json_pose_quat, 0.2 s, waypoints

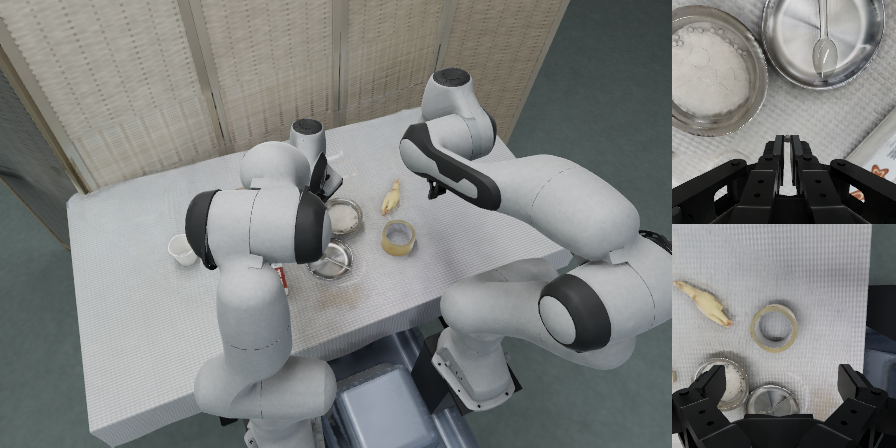R 337 -253 320, 3 -2 -100, -100 2 -4, 85. L 495 -1 126, 0 3 -100, -54 84 2, 6. Camera -266 218 1222, 52 -21 -83, -37 -93 0
{"right": {"position": [0.337, -0.253, 0.320], "rotation": [0.006, -0.700, 0.714, -0.018], "gripper": 0.085}, "left": {"position": [0.495, -0.001, 0.126], "rotation": [0.007, -0.282, 0.959, 0.014], "gripper": 0.006}}

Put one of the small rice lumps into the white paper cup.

{"left": {"position": [0.499, 0.067, 0.125], "rotation": [-0.001, -0.278, 0.960, 0.002], "gripper": 0.000}}
